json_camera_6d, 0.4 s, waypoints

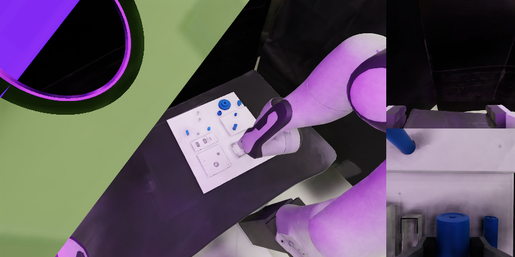R 279 54 852, 0 46 89, 89 -40 21, 32. L -303 43 336, -48 -37 79, 83 -48 28, 78. Camera 813, 0 -46 -89
{"right": {"position": [0.279, 0.054, 0.852], "rotation": [-0.454, -0.791, 0.411, 0.891, -0.402, 0.209], "gripper": 0.032}, "left": {"position": [-0.303, 0.043, 0.336], "rotation": [-0.280, -0.792, -0.542, 0.829, -0.484, 0.279], "gripper": 0.078}}

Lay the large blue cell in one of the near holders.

{"right": {"position": [0.269, 0.045, 0.823], "rotation": [-0.445, -0.793, 0.415, 0.895, -0.394, 0.206], "gripper": 0.024}, "left": {"position": [-0.303, 0.043, 0.337], "rotation": [-0.281, -0.792, -0.543, 0.830, -0.484, 0.276], "gripper": 0.078}}
